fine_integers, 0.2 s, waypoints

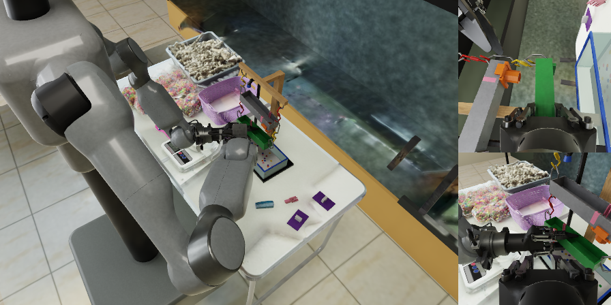R 427 -80 199, 40 65 -64, 85 -52 0, 33. L 548 -47 136, 85 -52 4, 0 -7 -100, 32. Camera -15 -706 1059, 35 53 -77, 83 -55 0
42718,-8028,19933,-22014,-12310,-10243,3294,54829,-4740,13602,-9292,15573,-16678,3200

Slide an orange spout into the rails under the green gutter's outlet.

42716,-8028,19931,-22016,-12307,-10234,3271,55503,-4626,13199,-9316,15531,-16639,0
